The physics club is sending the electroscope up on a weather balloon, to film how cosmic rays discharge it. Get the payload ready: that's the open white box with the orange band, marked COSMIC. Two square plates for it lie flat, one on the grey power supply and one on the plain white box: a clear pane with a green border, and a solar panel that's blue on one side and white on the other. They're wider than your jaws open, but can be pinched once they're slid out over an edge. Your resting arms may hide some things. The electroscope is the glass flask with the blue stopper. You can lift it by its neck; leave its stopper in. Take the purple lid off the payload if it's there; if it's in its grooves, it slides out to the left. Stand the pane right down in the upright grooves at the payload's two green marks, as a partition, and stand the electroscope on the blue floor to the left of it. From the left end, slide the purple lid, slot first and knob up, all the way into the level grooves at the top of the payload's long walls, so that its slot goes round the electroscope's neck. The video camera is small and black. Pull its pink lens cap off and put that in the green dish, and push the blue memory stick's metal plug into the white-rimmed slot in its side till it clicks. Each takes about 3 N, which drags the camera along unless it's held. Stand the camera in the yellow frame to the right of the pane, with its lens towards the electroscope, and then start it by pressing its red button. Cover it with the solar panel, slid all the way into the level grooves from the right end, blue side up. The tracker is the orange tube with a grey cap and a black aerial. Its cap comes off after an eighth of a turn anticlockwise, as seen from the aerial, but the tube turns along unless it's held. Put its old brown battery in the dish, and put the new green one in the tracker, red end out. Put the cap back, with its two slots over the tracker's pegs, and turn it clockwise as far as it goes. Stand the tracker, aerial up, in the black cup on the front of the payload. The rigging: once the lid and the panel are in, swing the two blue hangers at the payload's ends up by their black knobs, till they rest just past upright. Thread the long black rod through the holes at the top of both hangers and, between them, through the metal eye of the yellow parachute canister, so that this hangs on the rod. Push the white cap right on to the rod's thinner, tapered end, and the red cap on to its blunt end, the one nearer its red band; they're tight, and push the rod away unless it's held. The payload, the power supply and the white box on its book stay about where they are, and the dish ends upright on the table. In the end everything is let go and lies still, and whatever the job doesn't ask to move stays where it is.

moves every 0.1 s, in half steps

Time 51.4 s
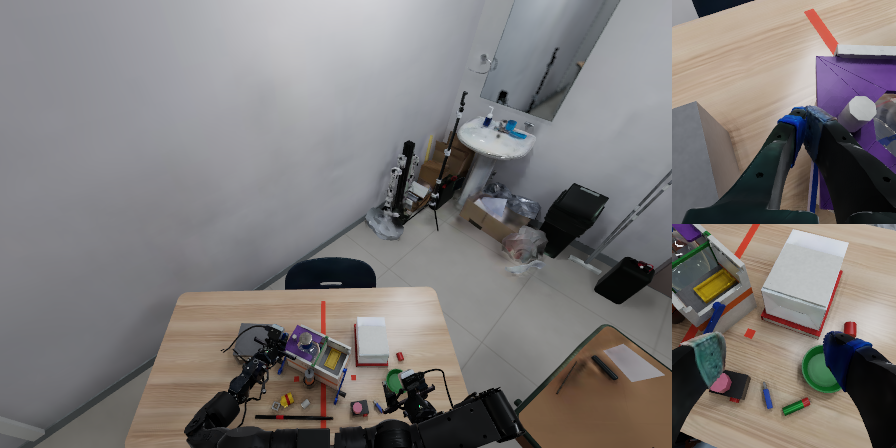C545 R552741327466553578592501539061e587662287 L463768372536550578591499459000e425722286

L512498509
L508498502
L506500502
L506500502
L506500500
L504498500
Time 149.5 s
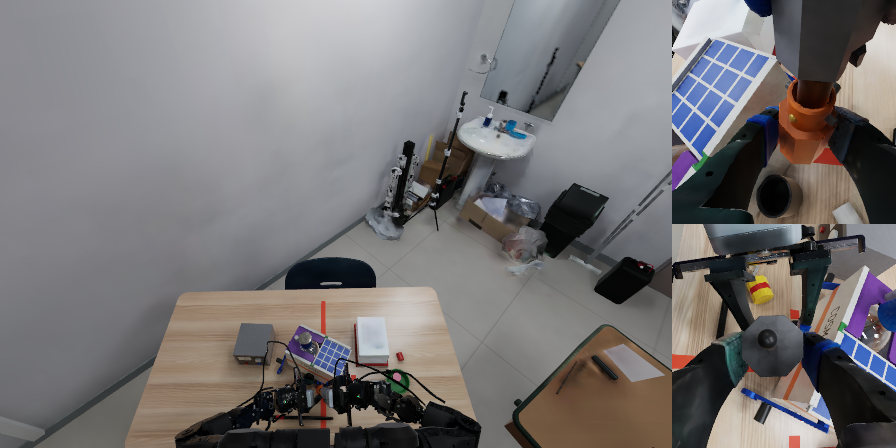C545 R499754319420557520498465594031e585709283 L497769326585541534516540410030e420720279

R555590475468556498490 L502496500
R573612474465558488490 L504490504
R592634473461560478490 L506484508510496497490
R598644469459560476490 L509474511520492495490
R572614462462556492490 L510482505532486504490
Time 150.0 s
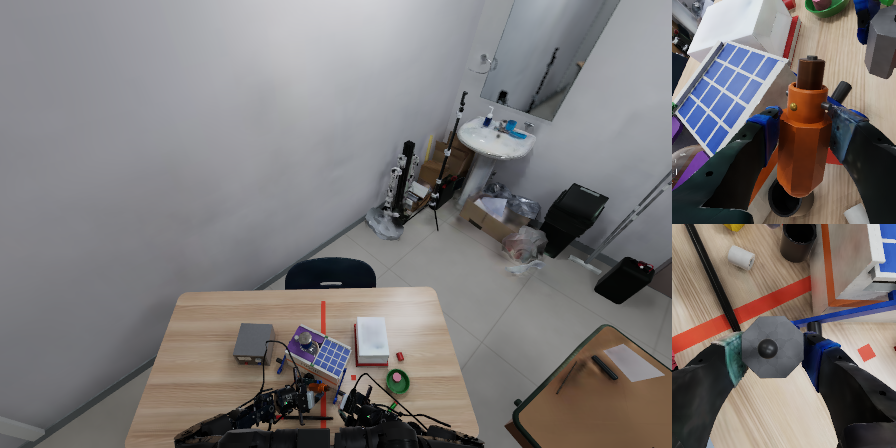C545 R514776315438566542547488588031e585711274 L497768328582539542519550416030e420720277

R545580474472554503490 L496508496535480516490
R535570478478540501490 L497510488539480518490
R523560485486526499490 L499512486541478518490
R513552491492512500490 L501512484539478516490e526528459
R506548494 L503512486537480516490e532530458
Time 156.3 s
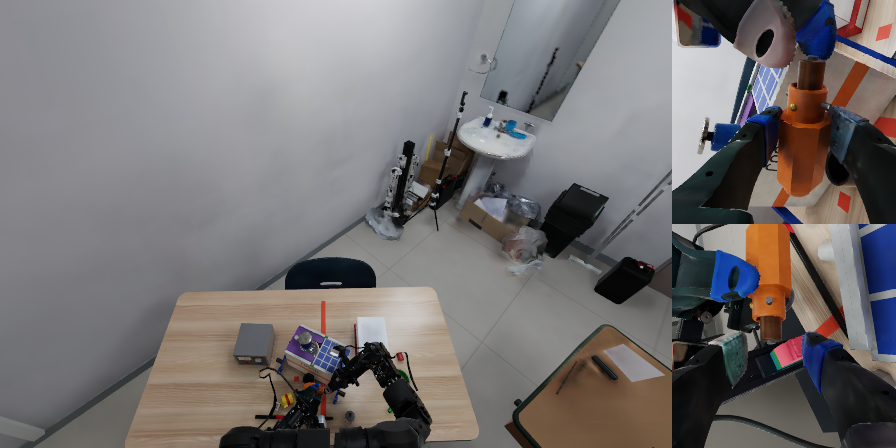C545 R503767324429558459541580543034e560728296 L495770327558523578522588458030e428727265

hold
hold
R492506494498498502500
R483510489496496504500
R486508491
R494502498
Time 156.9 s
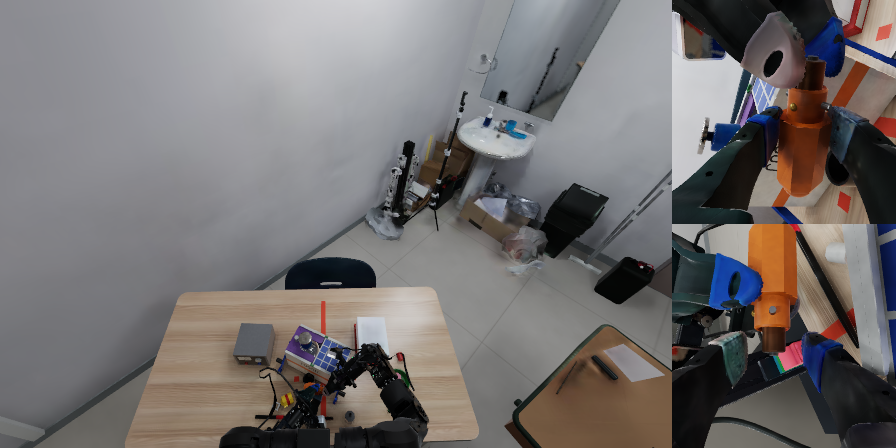C545 R500769323429556457539582543034e558728296 L495770327558523578522588458030e428727265

hold
hold
hold
R502500500500500500466
R502502500500500500466
R500500500500500500480
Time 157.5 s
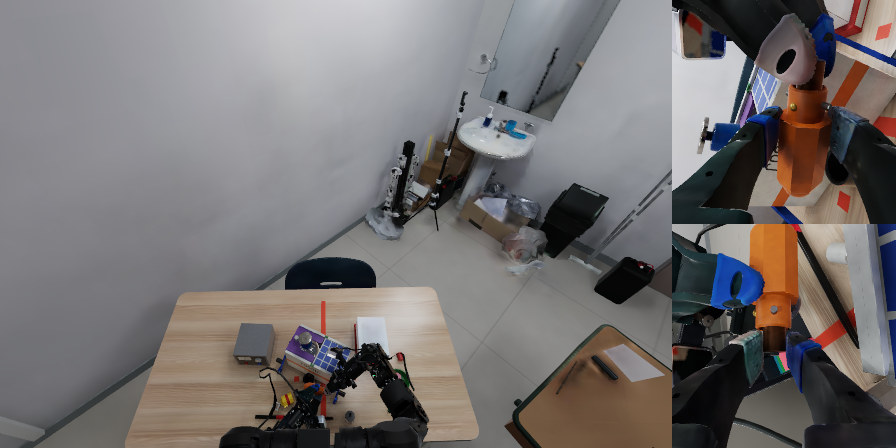C545 R500768323429556457538582542013e558728296 L495770327558523578522588458030e428727265

R500500500500500500487
R500500500502500500487
R500500500500500500487
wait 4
R514496497
R526492491504504496490
R522494491
R508498496
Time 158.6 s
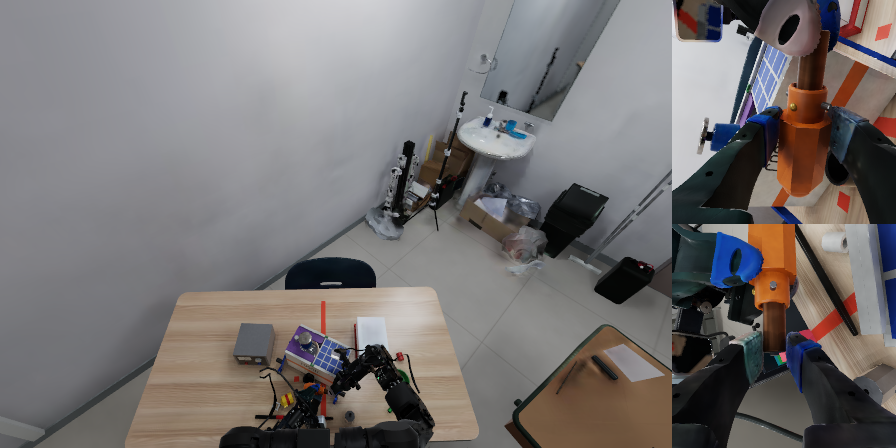C545 R504767322430558459540580544013e562728294 L495770327558523578522588458030e428727265

hold
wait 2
R514496493502502500490
R514496493
R510498497
hold
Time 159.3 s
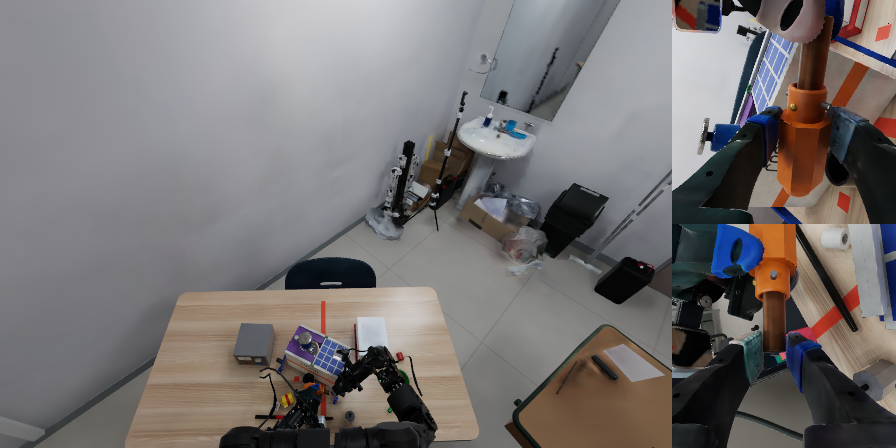C545 R505767321429558460540580544013e563728292 L495770327558523578522588458030e428727265

hold
hold
R522496495506498496490
R522498495506498496490
R514500499
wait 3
L492502504
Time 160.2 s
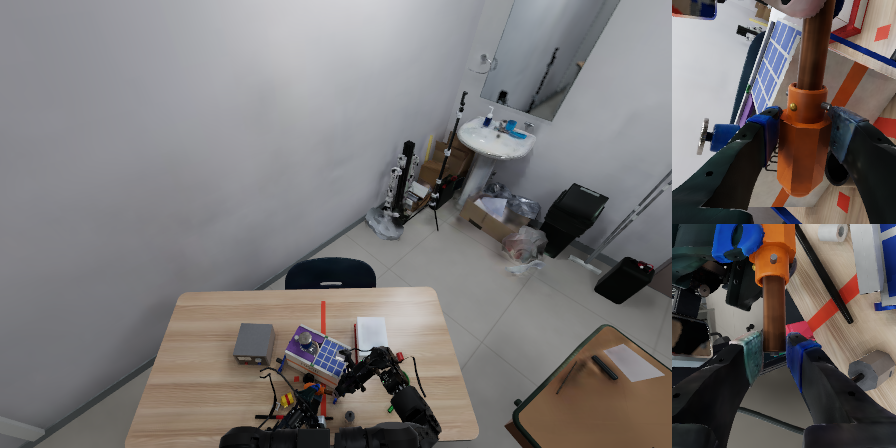C545 R508766320430559461541579547013e565727291 L495770327559523578522588458030e428727265

L482506507
L476508509
L471508511
L482506507
L490502505e500500492
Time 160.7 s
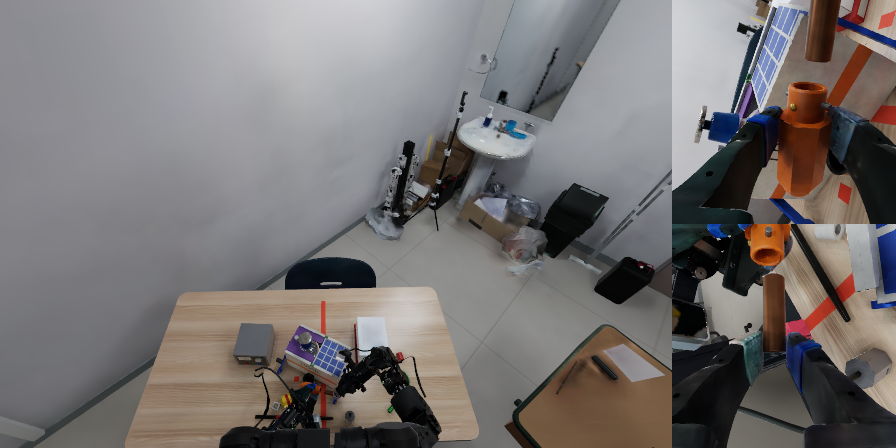C545 R508767320431560461541578547013e565727291 L491771328559522578523588458030e427727265

L496500504e505502490
L498504498
L502506494
L502504496
hold
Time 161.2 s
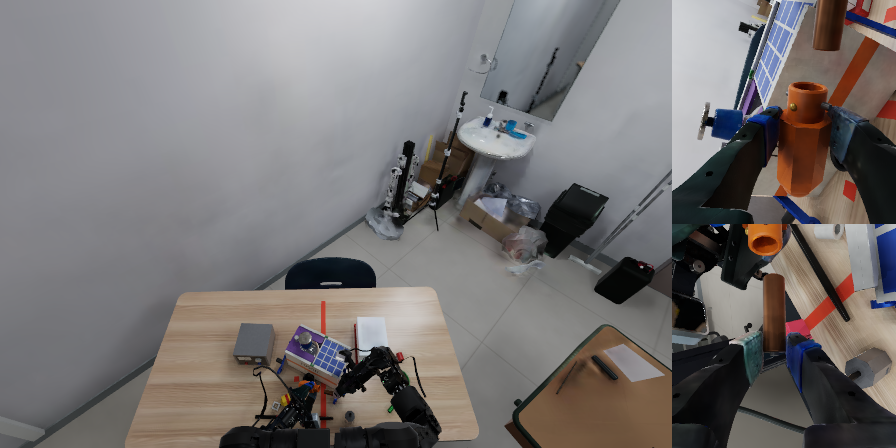C545 R508767320431561461541578547013e565727291 L491771329558522578522588459030e427727264

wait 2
R520506505506500494490
R542512510515500489490
R577522520529498479490
R599528525537496474490
R619532530542496468490e561454477
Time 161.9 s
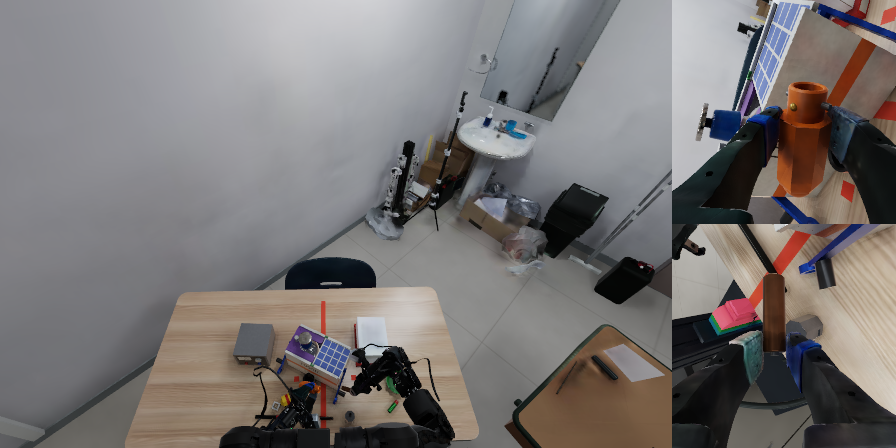C545 R526772326442578476552558562013e573723287 L491771328558522578522588458030e427727264

R621534530544494468490e559450475
R625536526544492466490
R619534524544494468490
R615532524542496468490
R611530524540496470490
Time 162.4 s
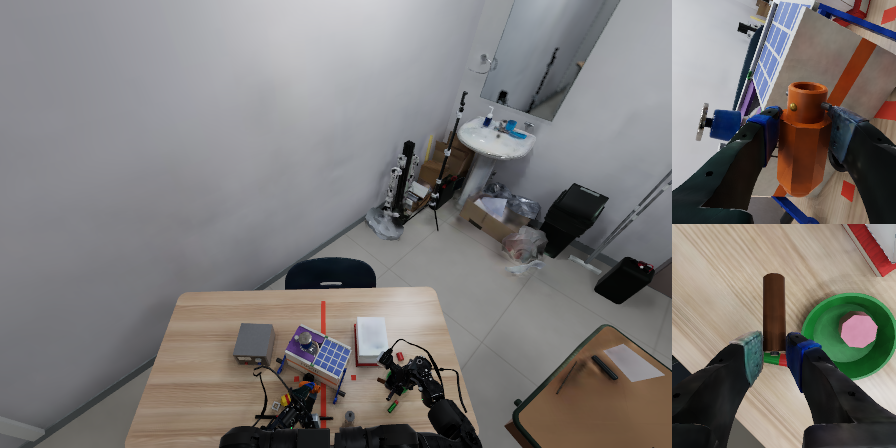C545 R557781334469594510560511579013e583713280 L491771328558522578522588458030e427727264

R581524516529496479490e521470487
R564518507519498485490e518470497
R530510504509498490490
R508504500
hold
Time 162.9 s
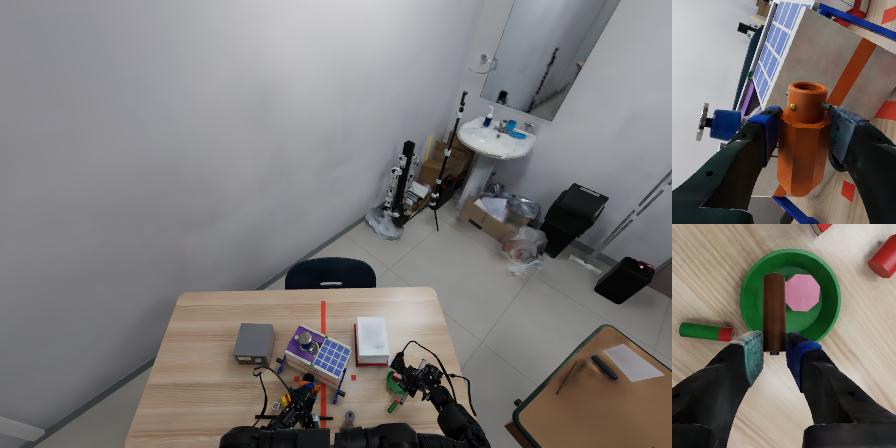C545 R568783336478595521559496580013e586709278 L491771328558522578522588458030e427727264

R496502500
R496500500
R496502500
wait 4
R500514500
R498528500
R496538498
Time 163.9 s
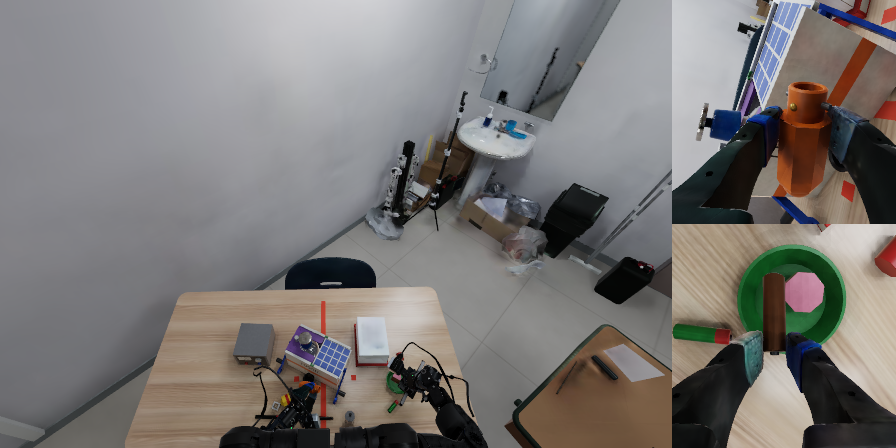C545 R568787336478595521559496580013e585711278 L491771328558522578522588458030e427727264

R496538498498502502490
R498538498e491510518
R498538498e493506520
R502522498
R502506502
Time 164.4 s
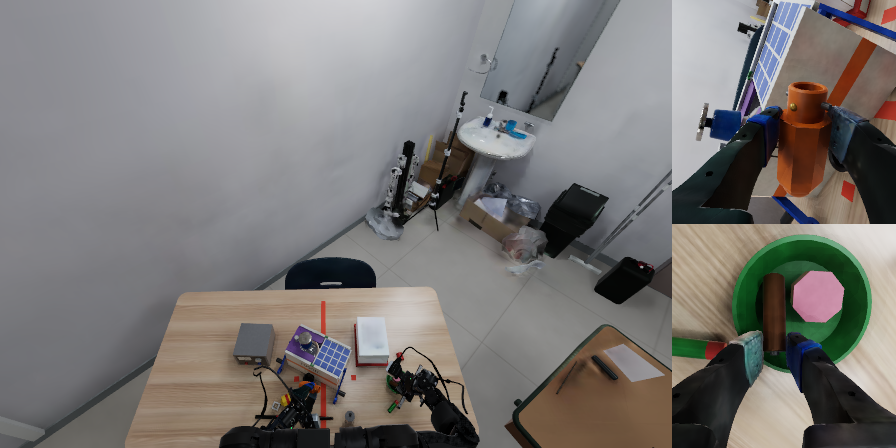C545 R568795335478595520560497580013e582714281 L491771328558522578522588458030e427727264

hold
hold
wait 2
R498500500500500502514
R498500500500500502509
R500500500500500500506
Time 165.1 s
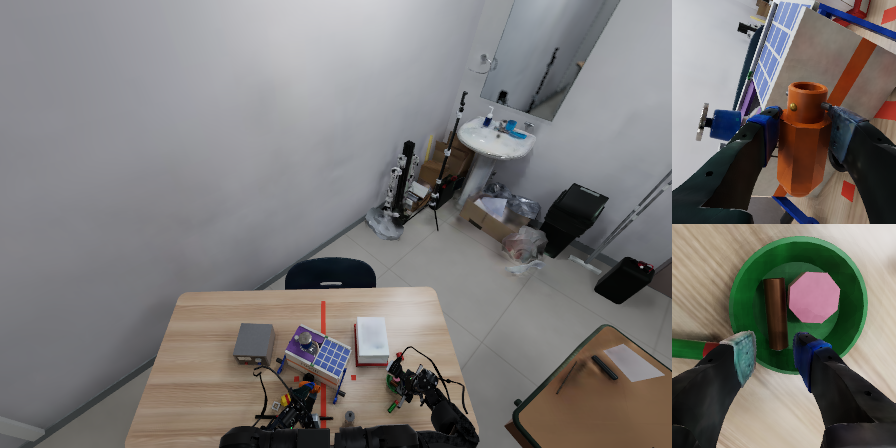C545 R568795336478595521560497580022e582714281 L491771328558522578522588458030e427727264

hold
hold
hold
hold
R500482498 L508496498492500494490
R502462496 L514494499485500487490
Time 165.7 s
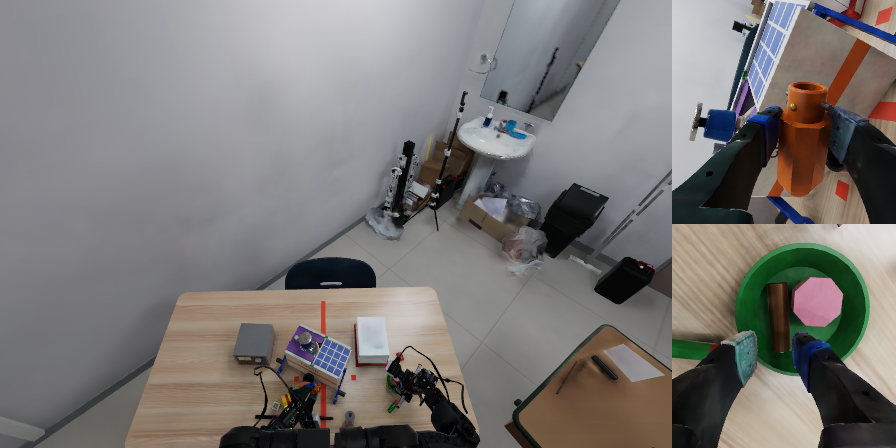C545 R567793335477595520560497580022e583713281 L491772328559524577524586455030e427727264

R506448494498506500500 L526484497473502477490
R510444493496512498500 L534478496464502468490
R503464490488528497500 L540470498458502464490
R499486488480540495500 L540470500454502462490
R493502486476550497500 L542468502456500460490
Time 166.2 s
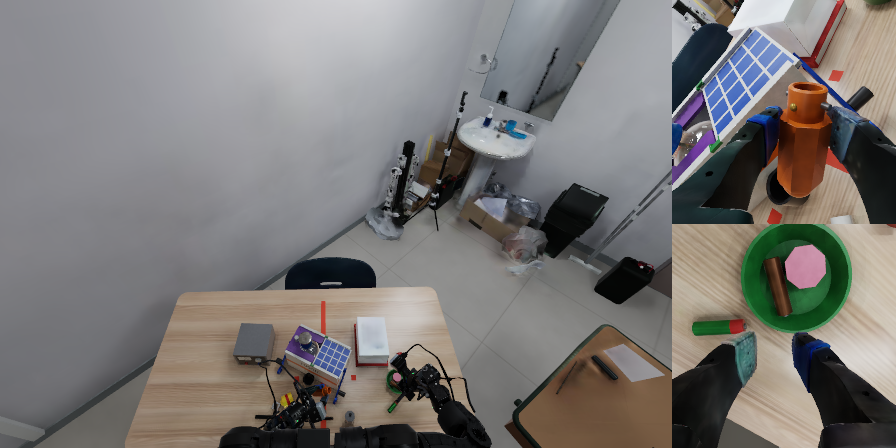C545 R569785332485598514578503563022e586708279 L501768325569534564543552427030e427727265

R489508489476554497500e489518513 L542470502456500460490
R490510493476556495500 L546468500454502460490
R492512492474556495500 L546468500454502460490
R495514486472556497500 L544470502458500464490
R497512490474556495500 L542472502460500466490
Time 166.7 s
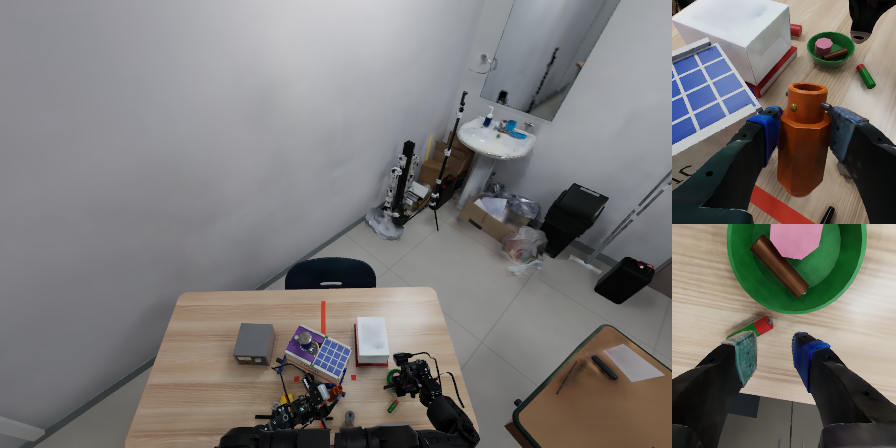C545 R567788329492600497598508516022e582714283 L511763324581533549552501414030e430729267

R497512490474558495500 L532476502469500472490
R492512492474558497500 L522482503479500481490
R496512492476556495500 L512490503490500491490
R496510492478552495500 L504494504
R496508494482540497500 L502498504
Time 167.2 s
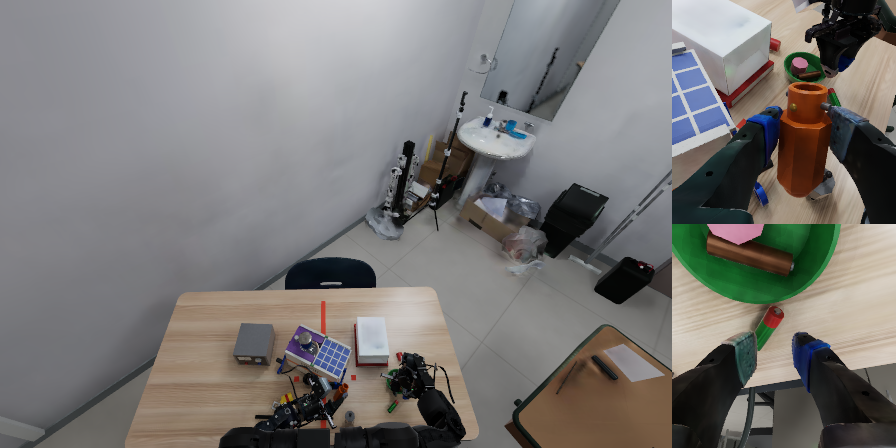C545 R566791327492598480595502469022e577719288 L515760323584530545551485415030e433731268

R498506496488528497500 L500498502
R500502498494514500500
R502500498498506500500
hold
hold
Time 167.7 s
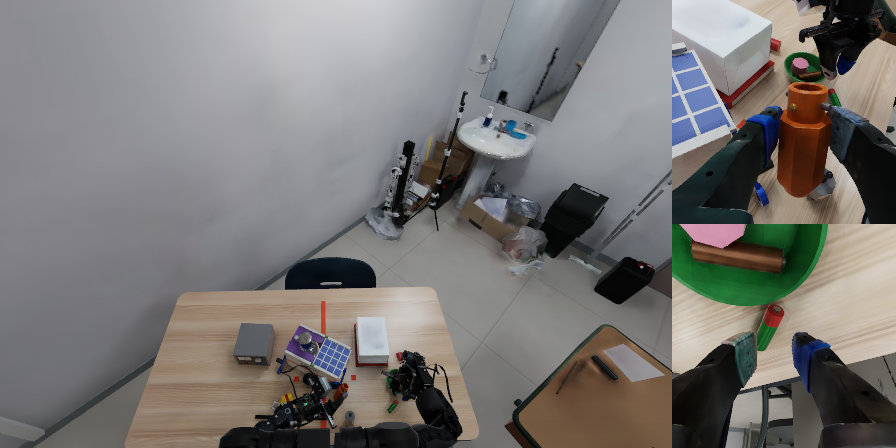C545 R566791326490597477592500460022e575720289 L515760324584529545551485415030e433731268

hold
hold
R500502500500510500527
R500506498500518500527
R498512496500530500516
R497518488498540502500
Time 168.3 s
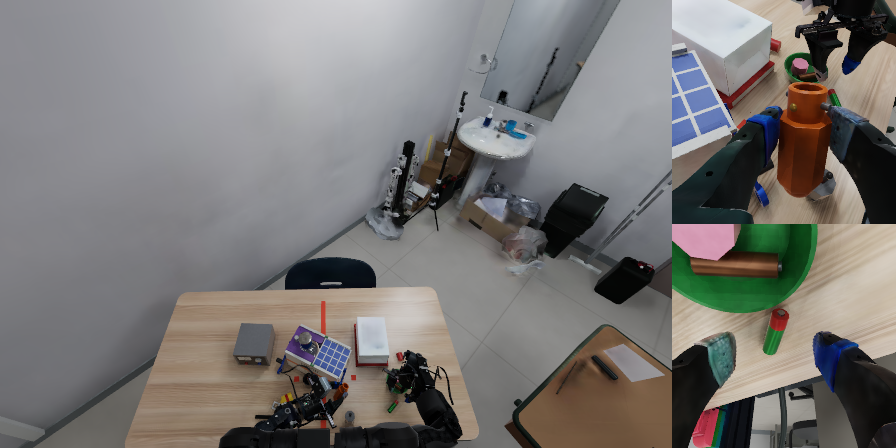C545 R565792327486597480584501446048e575720288 L515760324584529545551485415030e433731268

R499518488498540502500
R501520490498538500500
R496522492498526500500
R495526490498512500500
R495528490e476522497
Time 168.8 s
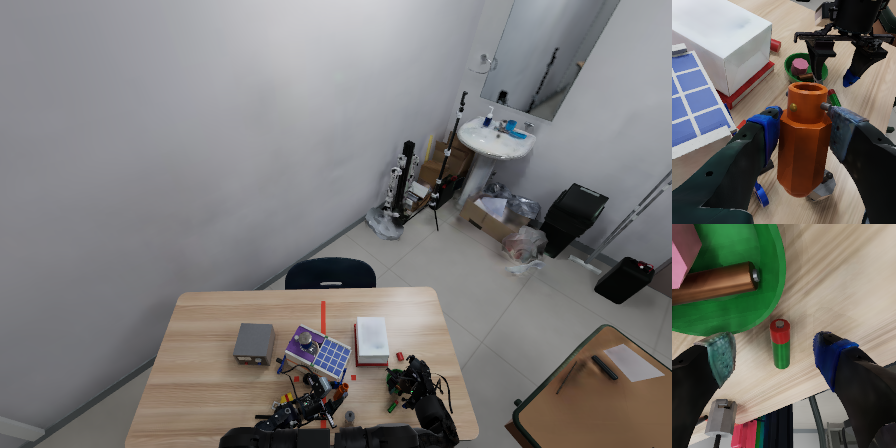C545 R565797325482597483570501428048e573723285 L515760324584529545551485415030e433731268

R495530490e472522499
R492520492
R498508494
R502502498
hold
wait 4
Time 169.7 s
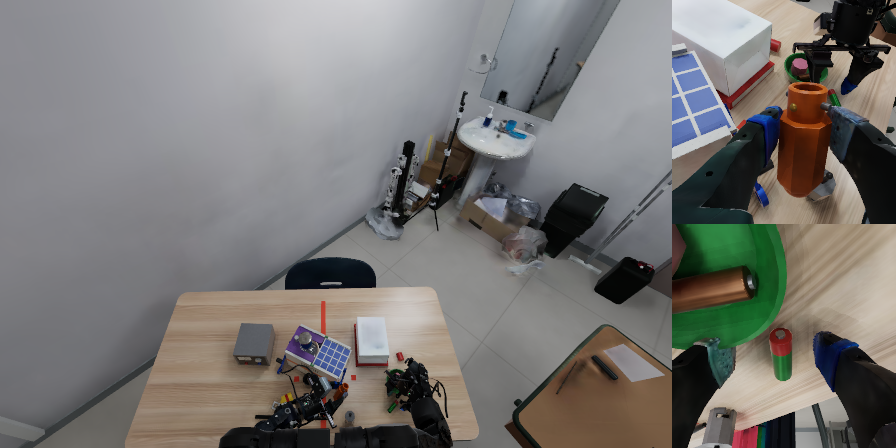C545 R563800324481597483569501428048e570726285 L515760324584529545551485415030e433731268

R500502498500500500460
R500502500500500500460
R500500500500500500465
R498500500500500500485
R498500500500500500487
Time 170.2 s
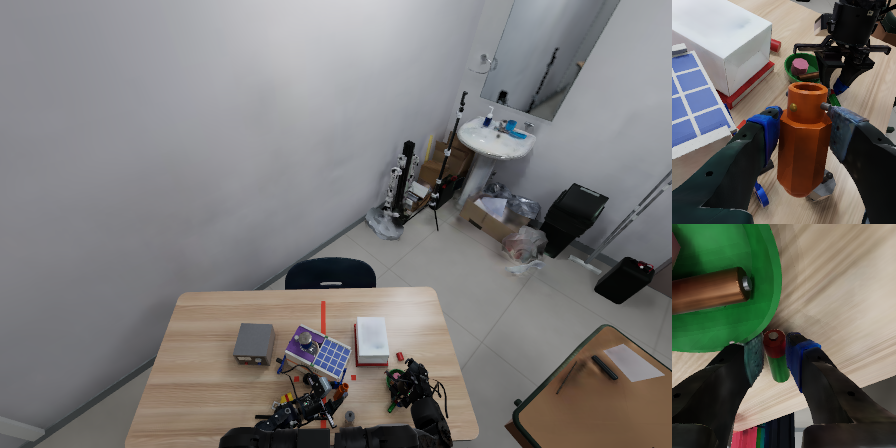C545 R564800324481597483569501428013e570726285 L515760324584529545551485415030e433731268

R500500500500500500487
R500500500500500500487
R500478500
R498458502
R490434505516486495490
R476422509528474491490
R456422508542464498490
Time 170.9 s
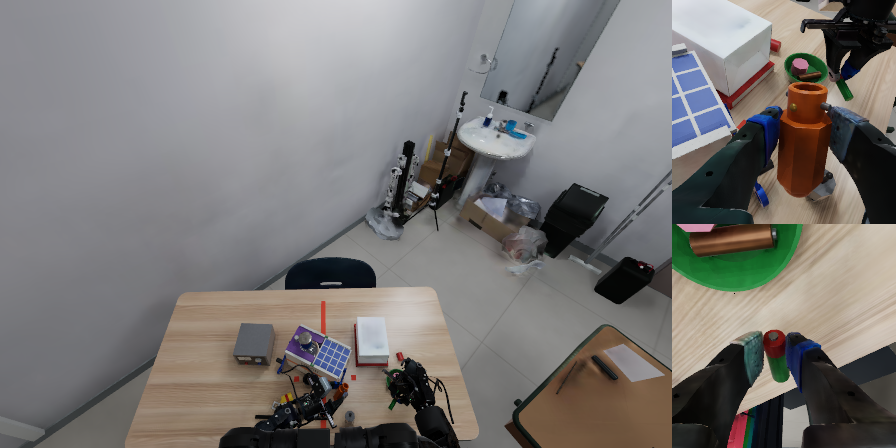C545 R561787325487599494577506436013e574724276 L515760324584529545551485415030e433731268

R441426513554466507490
R442430507558464509490
R445428509558466511490
R446430507557468513490
R444432507557468515490
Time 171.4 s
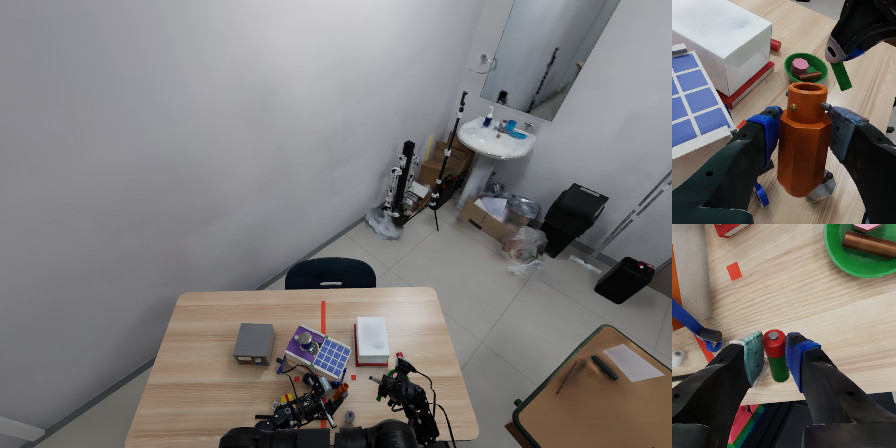C545 R547770328474589537589537474013e573722257 L515760324584529545551485415030e433731268

R444432505555468515490e475490435
R444432505555468513490e477488443
R446432507555468513490
R448432505555468513490
R448432505555470515490
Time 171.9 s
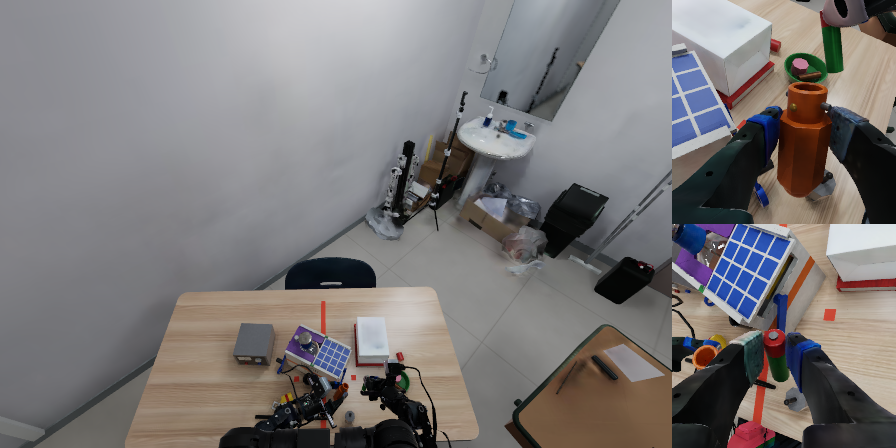C545 R534754330451561562585550518013e569719245 L515760324584529545551485415030e433731268

R448434505553470517490
R454442506543476524490
R460452504532480532490
R472484499519488521490
R480508495509494511490
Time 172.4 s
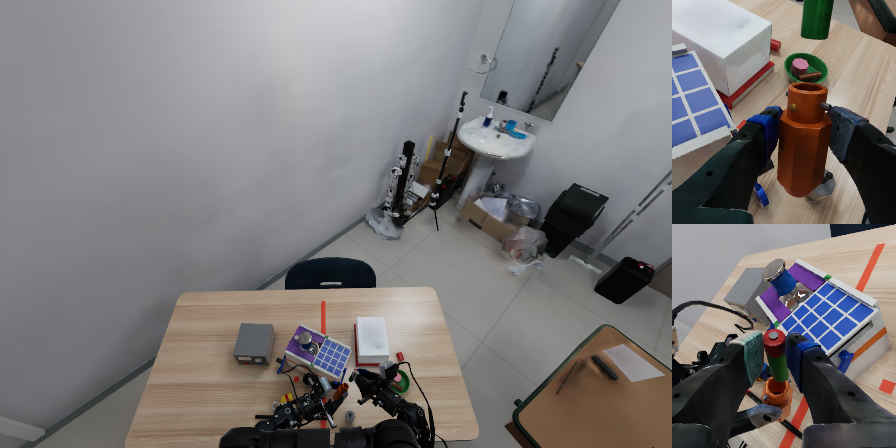C545 R523741331430525566568552552013e566720244 L515760324584529545551485415030e433731268

R488514493e504498502
R496504498e510494505
hold
hold
hold
R498514498492500506490
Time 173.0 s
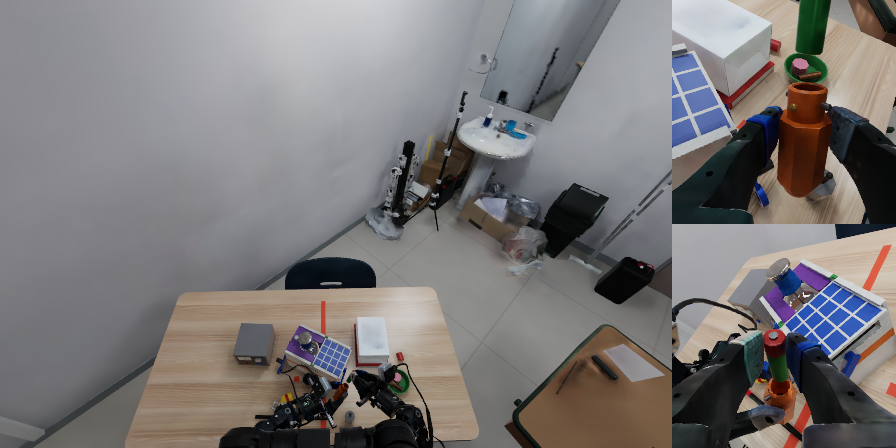C545 R522742330429523566566553553013e567720244 L515760324584529545551485415030e433731268

R494524494483502511490
R496520494488502507490
R498506500
Re508496504
Re508496504
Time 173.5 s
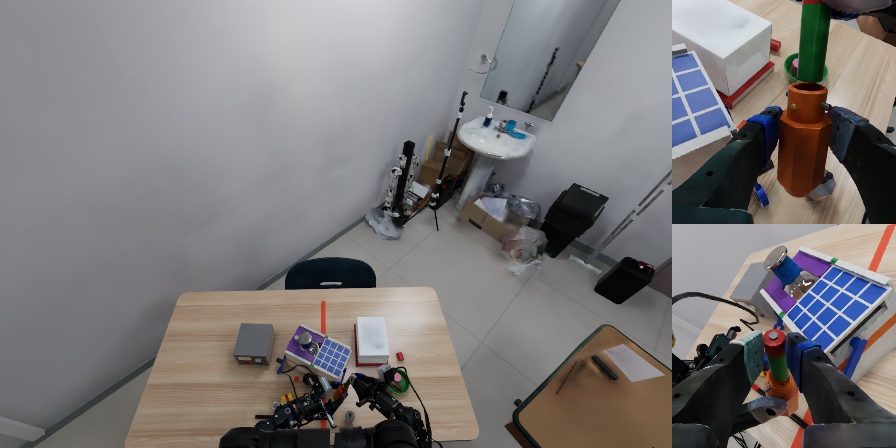C545 R521746329428525565564559549013e567720244 L515760324584529545551485415030e433731268

hold
hold
hold
R496502498
R490506495502498498490
R492506496
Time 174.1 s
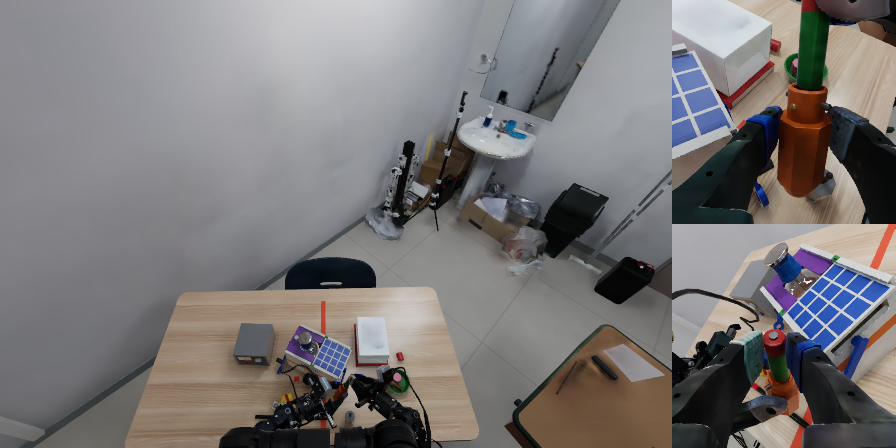C545 R520746329428525565564559549013e567720244 L515760324584529545551485415030e433731268

R494506496
R494508496e512494503
R494510494e514492505
R492514492
R492514494
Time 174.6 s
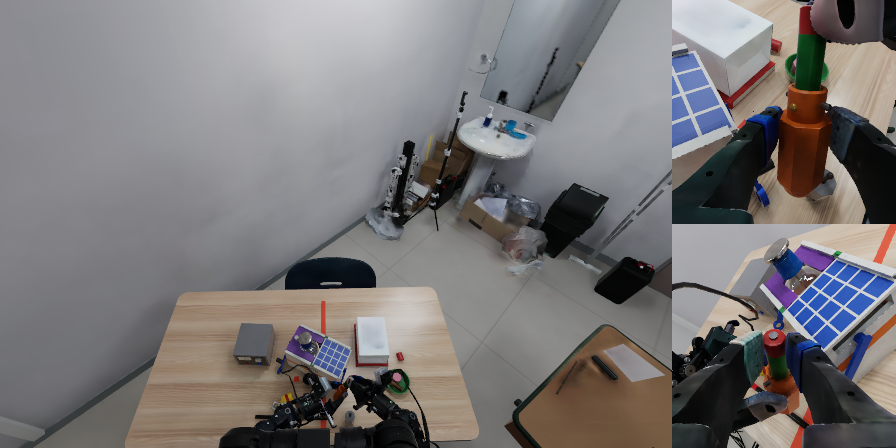C545 R519749328428524565564558549013e568719245 L515760324584529545551485415030e433731268

R494512494
R494510494e510494503
R492510494e512494505
R492512492
R492512494
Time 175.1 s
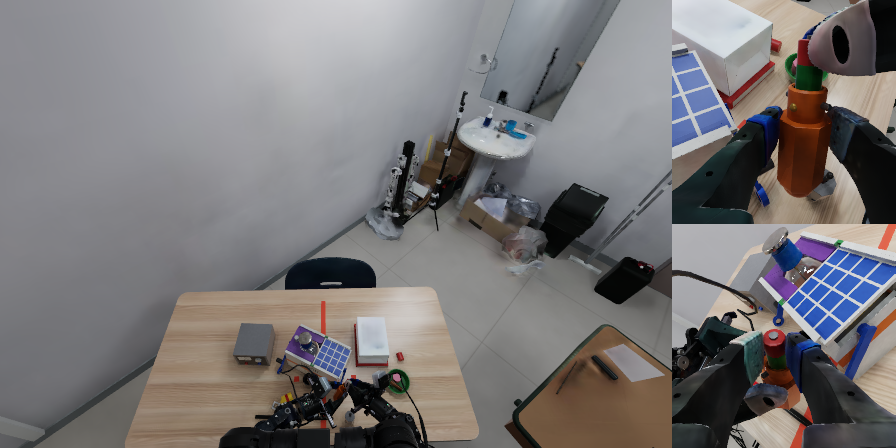C545 R517751327428525565564559549013e569719245 L515760324584529545551485415030e433731268

R492512494
R494510496
R496504498e510496507
Re512494507
hold
